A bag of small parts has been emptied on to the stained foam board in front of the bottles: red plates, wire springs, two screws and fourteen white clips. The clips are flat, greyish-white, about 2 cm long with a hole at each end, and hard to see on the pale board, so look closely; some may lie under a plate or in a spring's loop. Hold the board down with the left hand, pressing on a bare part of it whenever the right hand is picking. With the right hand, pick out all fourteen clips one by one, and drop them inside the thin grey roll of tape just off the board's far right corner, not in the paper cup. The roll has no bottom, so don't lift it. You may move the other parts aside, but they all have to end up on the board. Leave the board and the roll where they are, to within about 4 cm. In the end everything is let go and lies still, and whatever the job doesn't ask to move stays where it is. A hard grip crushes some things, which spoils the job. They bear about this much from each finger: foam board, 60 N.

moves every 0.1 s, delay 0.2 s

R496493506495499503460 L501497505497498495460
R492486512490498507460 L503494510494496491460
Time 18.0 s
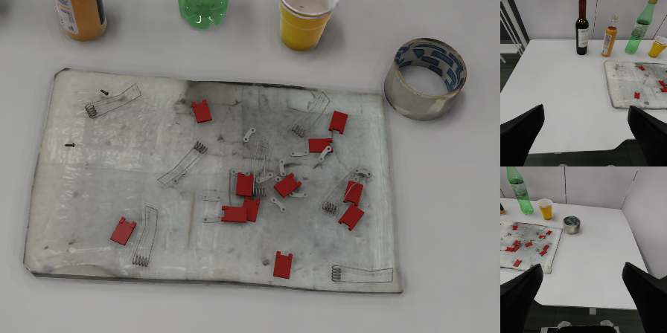C564 R580618281497548588599492508099 L428623281504556583600496498099

R481477530481498512460 L507489525488490481460
R471471546473497515460 L511483538485486475460
R463479556471499515460 L518486554482480470460
R470489543479500509476 L515491541488485478463
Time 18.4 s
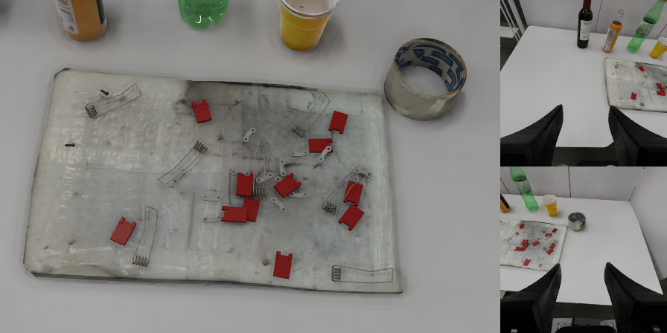C564 R576613286491560580599501511044 L429623285505565576599484506045

R465497546479503507492 L519496546486483478479
R459506552477504504500 L525506554483479479500
R449514559474503504500 L532515566479475476500
R441527554475503502500 L538528567479473478500
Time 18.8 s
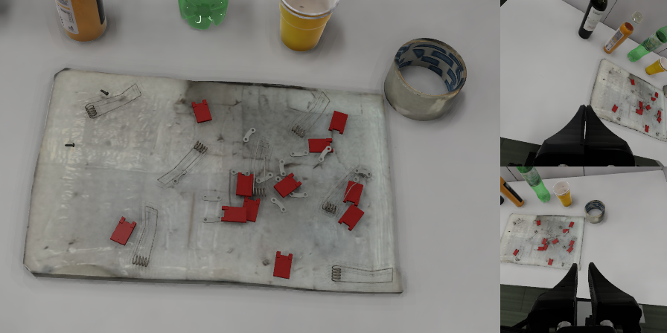C564 R565609302482578560598515510012 L435622299511576564588462530000

R439535549476504501500 L540537564479473481500
R438546540477505498500 L543547555481473484500
R439550534479505497500 L544553549482473486500
R441556526480505495500 L543559540483474489500
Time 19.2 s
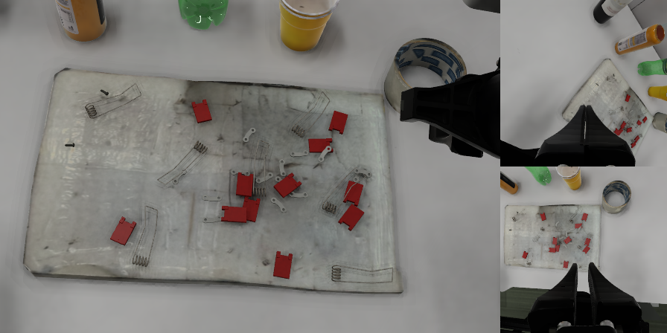C564 R545618321483592536598518502012 L445633320513589544564458564000

R443560520482505494500 L541562535484475492500
R451559512484505494500 L536559526487479494500
R457555506487505494500 L531555519489481496500
R469543502490504495500 L524541513492486498500
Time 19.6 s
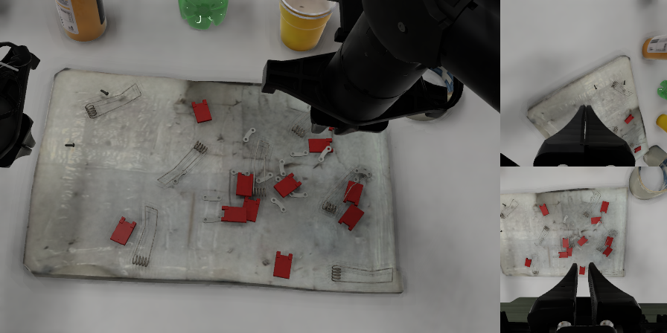C564 R526636330490598516599511494012 L458654331512595528538470588000

R478532500493503496500 L518531509495490498500
R488517499496502498500 L511516506498494499500
R496507499498502499500 L506507505
R499502499 L504501504
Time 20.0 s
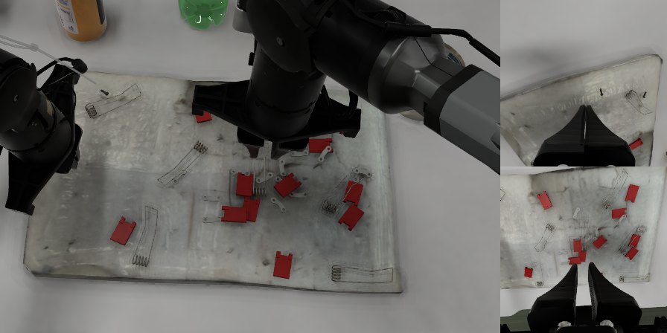C564 R515651331495600506599505491012 L465669334510598520523479595000

L504500504
L504500503
L503500503
L502500502
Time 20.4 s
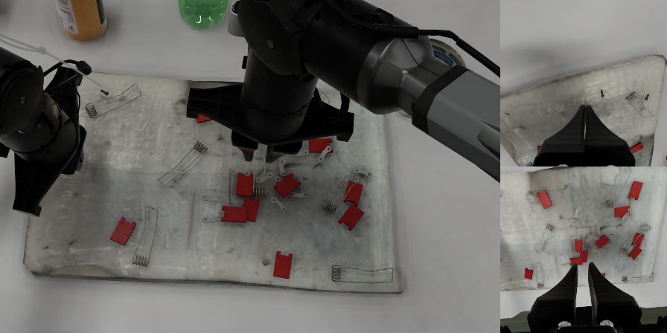C564 R514652331495600505599505489012 L465670335510598519521479596000

hold
hold
hold
hold
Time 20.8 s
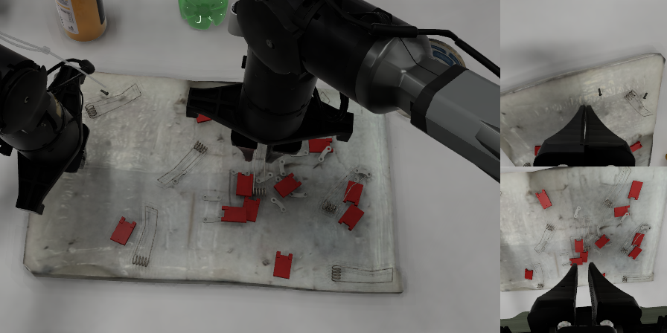C564 R514652331496600505599505489012 L466670335510597520521478595000

hold
L499503500
L498507500
L498509499
L497512498
L496513497
L496511496
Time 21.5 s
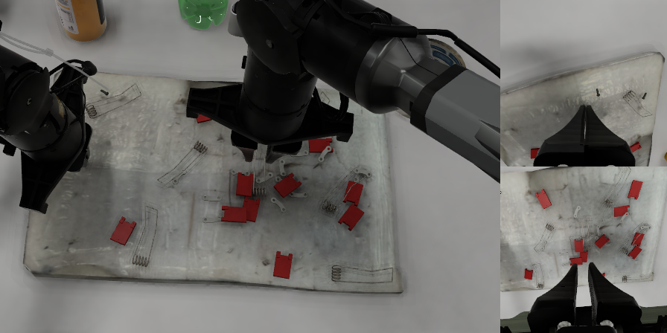C564 R514652330496600505599505489012 L466671336511597521521477595000

L496509496
L495508496
L495508495
L495509495
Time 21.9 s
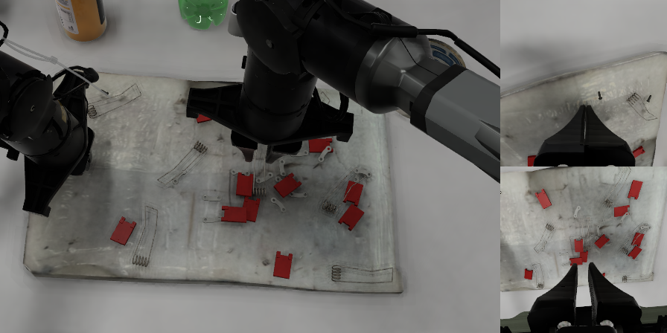C564 R514652330496600505599505489012 L467673337511597521521477595000

L495509495
L495509495
L495510495
L495510495
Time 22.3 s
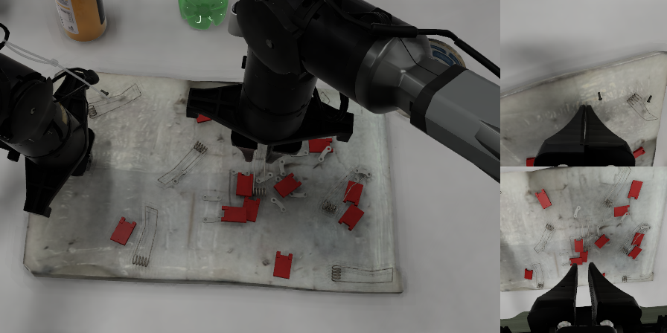C564 R514652330496600505599505489012 L467673337511597522521476595000

L495511494
L494512494
L494512494
R501503505500495500500 L495512494
R501506509500490500500 L495512494
R503511517500476500517 L494513494
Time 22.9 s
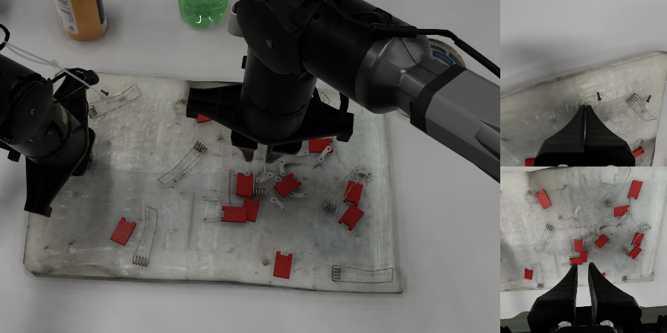C564 R514652331496600505599505489012 L467674337511597523521475595000

R505514523501466500517 L495513494
R506516526502456500509 L495513494
R505516527502451500500 L494513494497500501500
R504516528502449501500 L494513493497500501500
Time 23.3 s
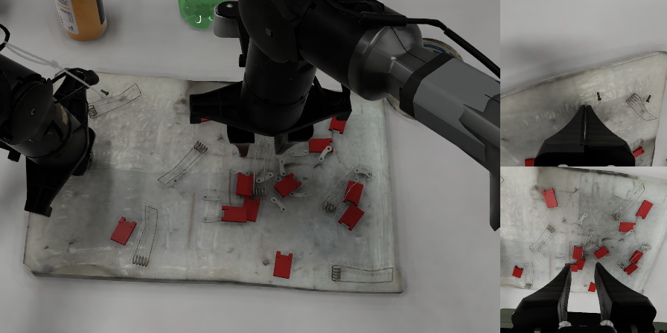C564 R515656335496600502599504515028 L467674337511597523521475595000

R504516528502449502500 L495513493497500501500
R503518524502455501500 L495513493497500502500
R501519521502461501500 L495513493497500502500
R498517514502474501500 L495513493497499501500
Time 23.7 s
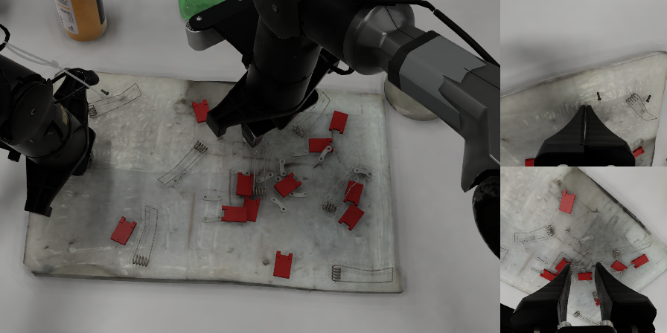C564 R516662343494600499576505564028 L467674337511597523521475594000

R496515508501485501500 L494513493497499501500
R497508505502494501500 L494513493497500501500
R498503505502497502500 L494513493497500501500
R498500504502498502500 L495513493497499501500
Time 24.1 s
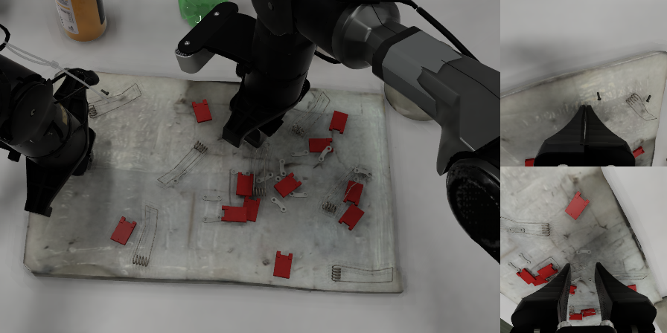C564 R516668346494600497555506583028 L467674337511597523521475594000

R499499503 L495512493497500502500
R500500503 L495512493497500502500
R500500503 L494512493497499501500
R500500502 L494512493497499501500
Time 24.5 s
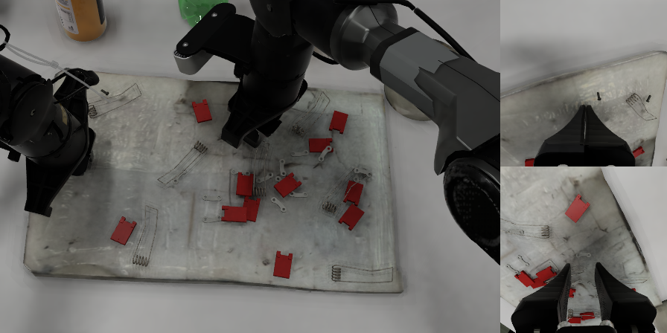C564 R515668346493600497554506584028 L467674337511597523521475594000

L494512493497500501500
L495512493497500501500
L495511493497499501500
L495511493497500502500
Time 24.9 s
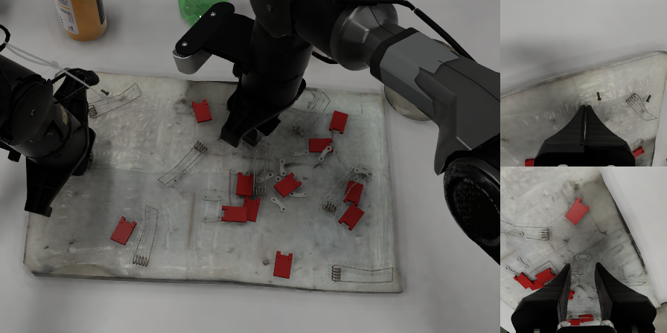C564 R515668347493600498553505584028 L467674337511597523521475594000

L495511493497500502500
L494511493497499501500
L494511493497499501500
R497503501 L494511493497500501500
R494507502 L495510493497500501500
R494511502 L495510493497499501500
R495514501 L495510493497500502500
R496514500 L494510493497500502500
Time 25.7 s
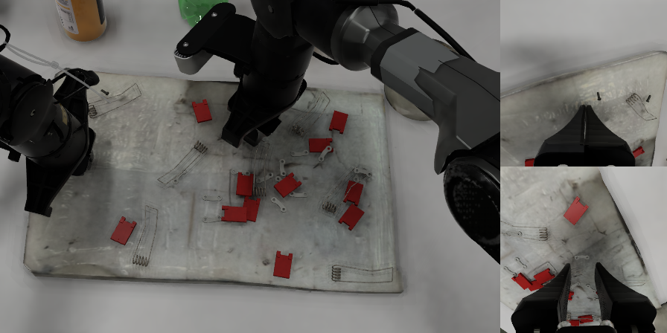C564 R515669347493600498554505584028 L467674337511597523521475594000

R496514499 L494510493497499501500
R497515498 L494510493497499501500
R497517497 L494510493497500501500
R498515497 L495510493497500501500
